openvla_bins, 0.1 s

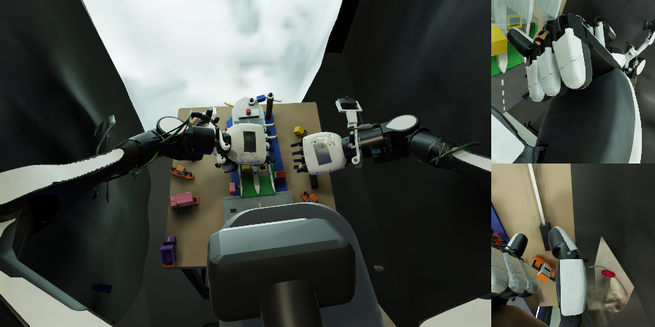R 182 2 822, 0 65 76, 100 -6 6, 30, tips 43 101 66, 46 45 72, 22 75 5, 35 74 -9, 46 75 -28. L -1 3 803, 11 76 64, 99 -14 0, 33, tips 39 -103 73, 39 -44 75, 22 -73 14, 35 -74 -2, 50 -73 -16. Camera 765, 1 -51 -86

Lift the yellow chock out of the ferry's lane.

128 128 128 128 128 128 95 128 128 128 128 128 128 128 128 128 128 128 128 128 128 128 128 128 128 128 128 127 0 128 132 127 128 125 127 128 128 128 128 128 128 128 128 128
